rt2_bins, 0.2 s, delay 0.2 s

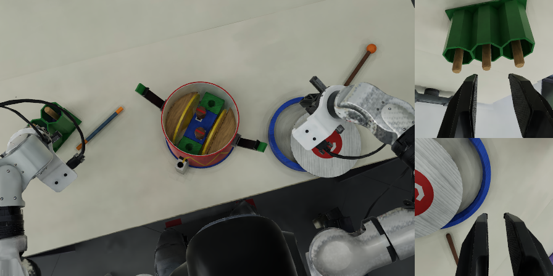R 278 -218 124, 34 22 -91, 74 54 41, 14. L 328 299 152, 43 23 -87, -47 88 0, 28. Camera 86 30 932, 21 -5 -98, -24 -97 0

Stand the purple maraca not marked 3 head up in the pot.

0 128 128 128 128 128 128 212 128 133 125 128 128 136 166
